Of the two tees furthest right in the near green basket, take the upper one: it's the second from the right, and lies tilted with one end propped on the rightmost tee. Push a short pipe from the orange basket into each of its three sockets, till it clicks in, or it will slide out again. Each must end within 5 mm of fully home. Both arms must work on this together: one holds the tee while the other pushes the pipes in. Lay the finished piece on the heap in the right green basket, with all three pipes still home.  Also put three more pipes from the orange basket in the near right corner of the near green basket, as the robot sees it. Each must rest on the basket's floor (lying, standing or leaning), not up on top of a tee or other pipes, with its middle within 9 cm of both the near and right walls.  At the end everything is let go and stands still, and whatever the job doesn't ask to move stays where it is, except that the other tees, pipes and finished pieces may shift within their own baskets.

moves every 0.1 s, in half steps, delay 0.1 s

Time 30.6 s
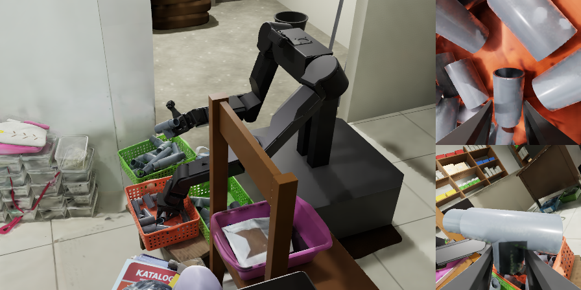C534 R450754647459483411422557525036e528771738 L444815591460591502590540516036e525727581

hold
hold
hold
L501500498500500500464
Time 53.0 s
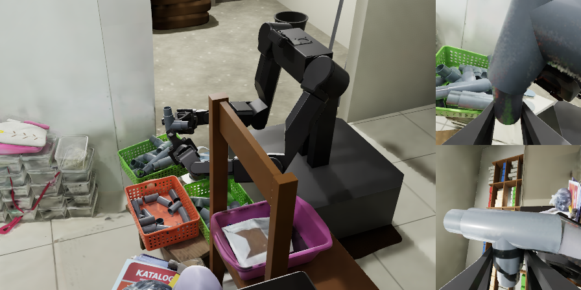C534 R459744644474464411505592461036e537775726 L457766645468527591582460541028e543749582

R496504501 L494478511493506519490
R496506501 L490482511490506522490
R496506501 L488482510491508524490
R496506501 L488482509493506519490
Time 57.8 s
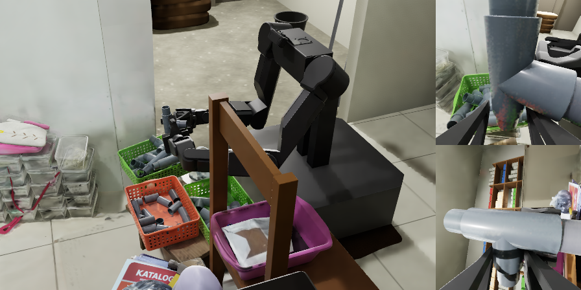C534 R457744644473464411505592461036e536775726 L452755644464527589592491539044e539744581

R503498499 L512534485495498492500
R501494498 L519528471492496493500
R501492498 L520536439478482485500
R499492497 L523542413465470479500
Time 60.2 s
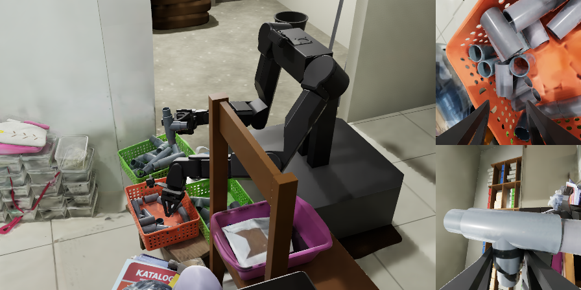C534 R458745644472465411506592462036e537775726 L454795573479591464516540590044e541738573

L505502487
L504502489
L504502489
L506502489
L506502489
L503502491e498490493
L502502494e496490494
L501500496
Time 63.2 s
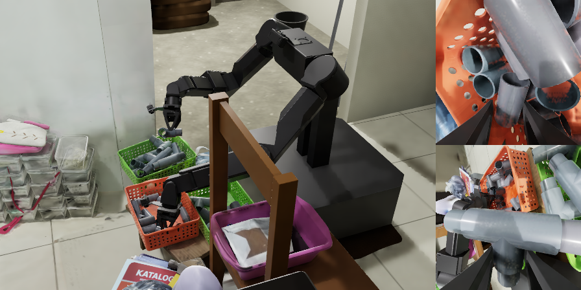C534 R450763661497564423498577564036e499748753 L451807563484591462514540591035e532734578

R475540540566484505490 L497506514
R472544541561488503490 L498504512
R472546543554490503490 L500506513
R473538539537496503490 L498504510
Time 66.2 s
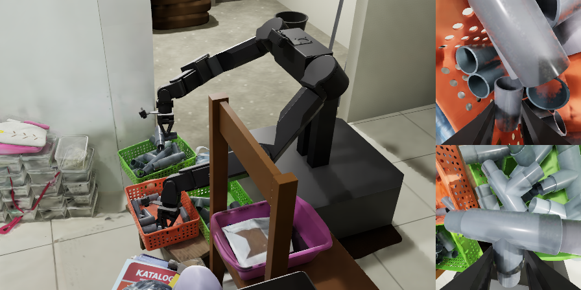C534 R443774672501595469487530594036e480725749 L452806565486591462515540590029e533734577

R505544487508526501490 L508386520527486508490
R508552484505516498490 L517366536541480515490
R513556488 L529364555550478516490
R508550495 L559398573552478515490
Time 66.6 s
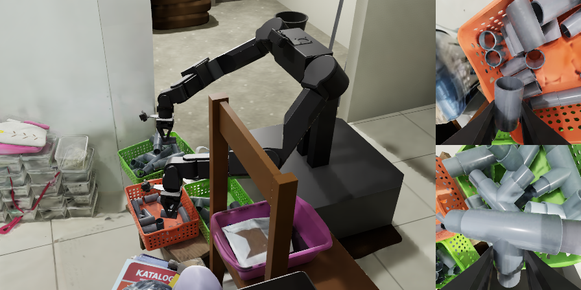C534 R442780671496596474499526597036e480728746 L457786570490597480502520598029e541734569

R510542495 L582432579555474514490
R512532490 L607466569546478508490
R513524488 L616484572548478509490
R512516490500500500519 L619502588552478510490
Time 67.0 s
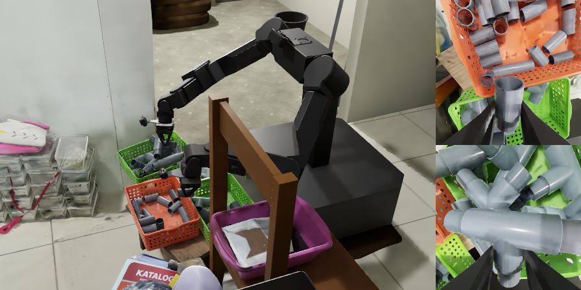C534 R442786672496597475500525597036e482731745 L473776583484598514479482596029e557736560

R512512490500500500519 L615506587547480511490e624548494
R512510490499498497517 L608518588537486509490e612532496
R515510488499498497505 L607528569519490507490
R513512488 L586556587513498505490
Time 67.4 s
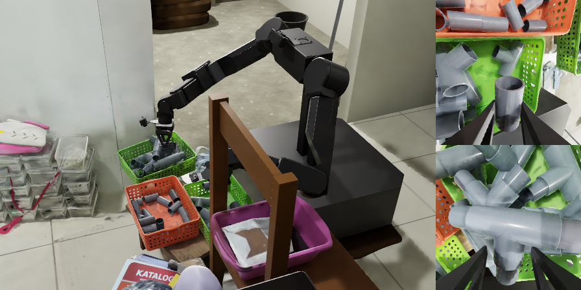C534 R442786672496597475500525597052e482731745 L494781599475589539466455582029e578747561

R512510491 L566572601509504503490
R504504499 L527576589506504502490e513538539
R495496507 L507576575504504499490e494534538
R494496506 L497558544
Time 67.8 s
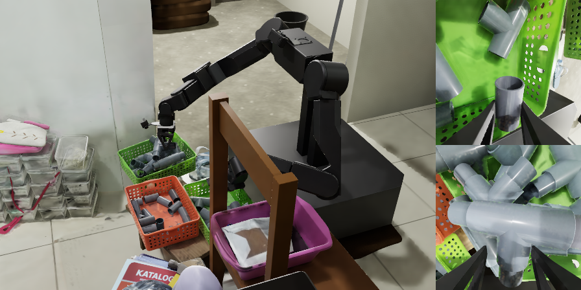C534 R443787670497597475500525597053e482732744 L504796614473587542467451580029e589755567

R494496506 L493542525
R494496504 L501524509
R494496504 L505512504
R494496504 L504504501
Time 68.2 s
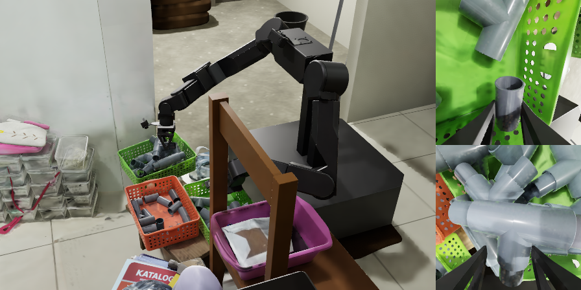C534 R443787670497597475500525597053e482732744 L503802618473586543466450580029e587758571

R494496504 L503502503
R495498502 L503502503
R497500503 L503502503
R497500503 L501502503
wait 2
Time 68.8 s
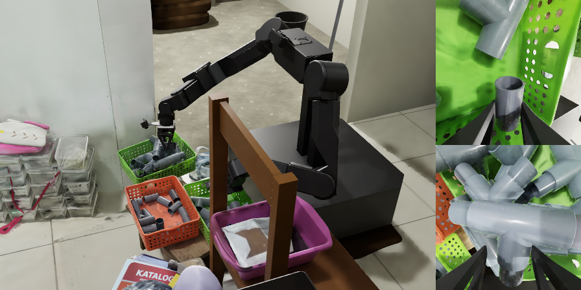C534 R443787670497597475500525597053e482732744 L503803618474586543466450580028e587758571

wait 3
R499484504 L497504501
R500468506 L493506502501500498490
R506432513499498502505 L491518507502502494490
R517404512499496504505 L487526512503504492490
R532402516497494508506 L486534516502502494490
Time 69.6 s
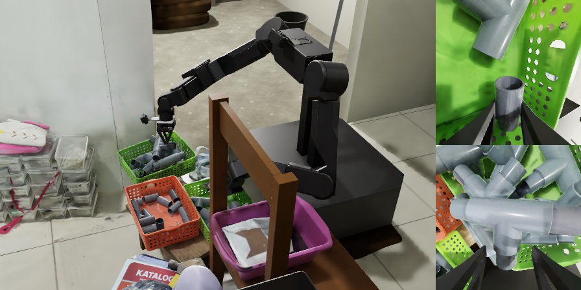C534 R444780674499597475503525597055e481729747 L504806620476587544465450579028e586759572

R550420520498494506500 L484532515
R550452514499492502500 L490524511
R534468506499492504500 L495516507
R520482497497494501500e494474511 L496510505
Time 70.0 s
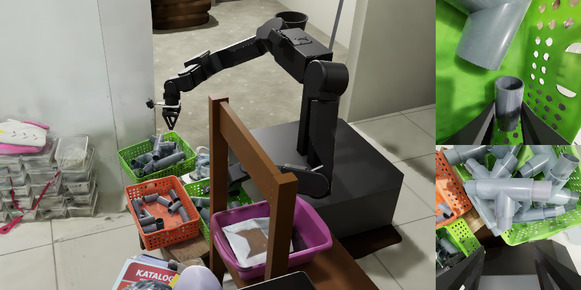C534 R450767679497597475502526597059e481722754 L502812623478586545465450579028e583761576

R512490496e494476506 L497506509
R504492501 L498504510
R503496497 L499502508
R507498498
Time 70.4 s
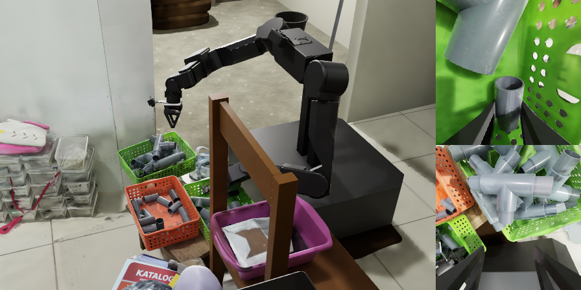C534 R451766678498596474501527596059e480720756 L501813625477586545465450579028e583762577

R507498498
R505498498
hold
hold
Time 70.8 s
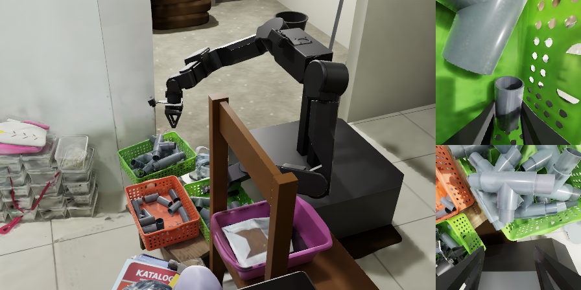C534 R452766678498596474500526596059e480720756 L501813625478586545465450579028e583762577

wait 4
L500500500500500500514
L500500500500500500511
L500500500500500500509
hold
hold
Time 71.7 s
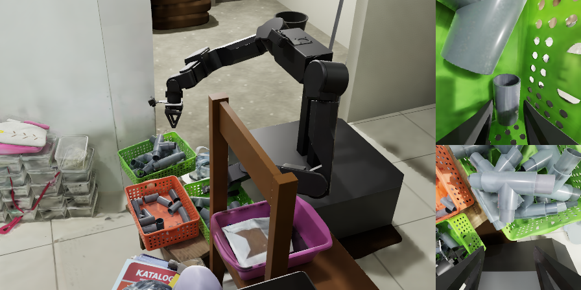C534 R452766678497596474500526596059e480719755 L501813625478586545465450579037e583762577

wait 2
L502482484
L503462467
L507418441494502506500
L508380414487504512500
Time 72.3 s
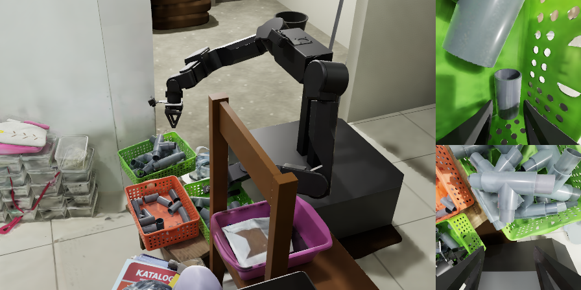C534 R452766678497596474500526596059e480719755 L504810622481587545465451580037e584759573

L489362402475512523500
L467360405466518528500
L437380411459522530507
L420402411455524530507
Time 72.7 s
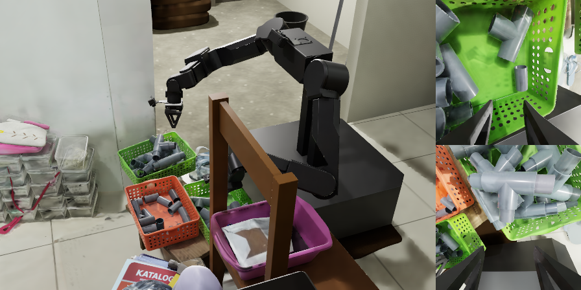C534 R452766678497596474500526596059e480719755 L502790605474592531476463590038e584748561

L399430416457524525508
L387452412458520523505e424432468
L376476408464512517507e419442483
L373488405467508514505
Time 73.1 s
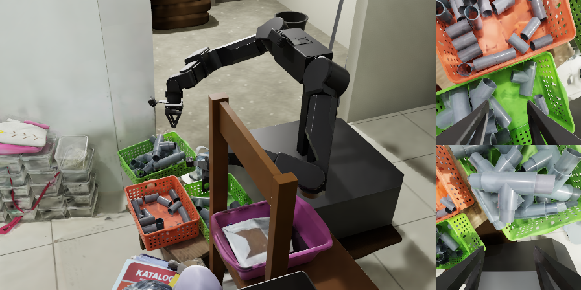C534 R452766678497596474500526596059e480719755 L482777591460591510499488599046e571737555

L373526415483498506500
L376556442
L405586463499494496500
L433596467499492496500
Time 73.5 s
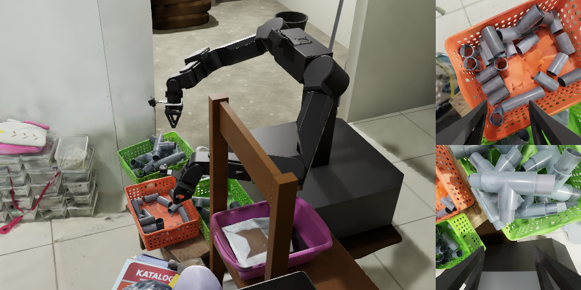C534 R452766678497596474500526596059e480719755 L458783579454589502503499600050e556733558

L466576477499494496500
L480548478498494495500
L485508484
L488492487
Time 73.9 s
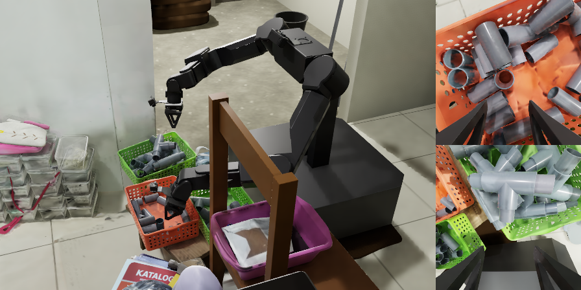C534 R452766678497596474500526596059e480719755 L452798577457590501500499600050e547735564

L488484493
L489486496
L489486496
L491486497
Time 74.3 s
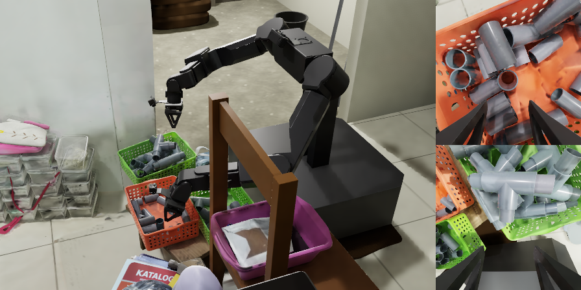C534 R452766678497596474500526596059e480719755 L451798576457590501499499600050e547734565

L492488497
L496494499
hold
hold
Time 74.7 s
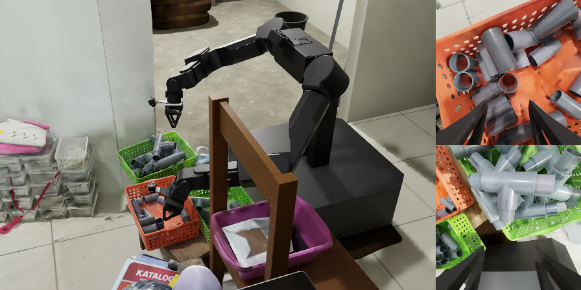C534 R452766678497596474500526596059e480719755 L450796576456590500499499600050e546734565

L494506500
L489514502
L482534504499500497492
L476550506499500497492
L478554501499498497494
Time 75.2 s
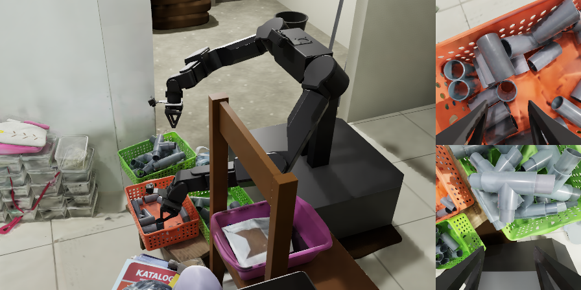C534 R452766678497596474500526596059e480719755 L447800577455589501501500600045e543734567

L485550495
L496538488499496496500
L505534491500496494500
L510526491499496496500
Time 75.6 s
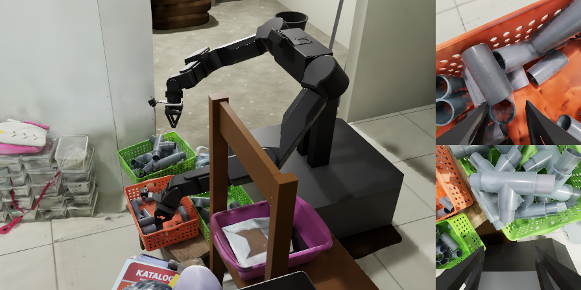C534 R452766678497596474500526596059e480719755 L442805577454589501501500600042e536734573

L514524492
L517524495
L516522497
L517522495
